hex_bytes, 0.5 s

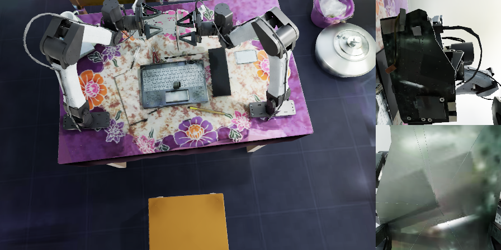R -34 826 639, -100 8 0, 8 99 -7, 85. L -123 803 664, 99 5 10, 5 -100 -2, 98. Camera 987, 0 96 26, 100 0 0

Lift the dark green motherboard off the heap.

80D7E285A8617DF7DD3E68177E88657AD7EA7DD000
